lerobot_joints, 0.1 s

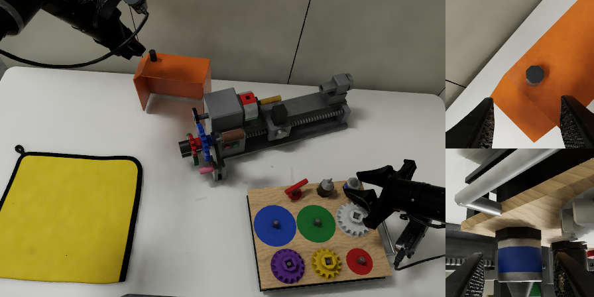R joints -34 104 -36 75 53 29, 307 -307 77, 47 60 -65, -79 62 0, 43. L joints -7 126 -119 -26 63 52, 538 164 213, 37 -43 -82, -77 -64 -1, 39. Camera 6 -54 708, 51 3 -86, 6 -100 0
{"right_j1.pos": -33.6, "right_j2.pos": 104.2, "right_j3.pos": -36.4, "right_j4.pos": 74.8, "right_j5.pos": 53.3, "right_j6.pos": 29.4, "right_grip.pos": 43, "left_j1.pos": -7.2, "left_j2.pos": 125.9, "left_j3.pos": -119.3, "left_j4.pos": -25.7, "left_j5.pos": 62.5, "left_j6.pos": 51.5, "left_grip.pos": 39}

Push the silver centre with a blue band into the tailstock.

{"right_j1.pos": -33.4, "right_j2.pos": 104.4, "right_j3.pos": -35.8, "right_j4.pos": 75.8, "right_j5.pos": 52.3, "right_j6.pos": 28.3, "right_grip.pos": 44, "left_j1.pos": -7.4, "left_j2.pos": 125.5, "left_j3.pos": -119.2, "left_j4.pos": -26.0, "left_j5.pos": 62.6, "left_j6.pos": 51.6, "left_grip.pos": 39}
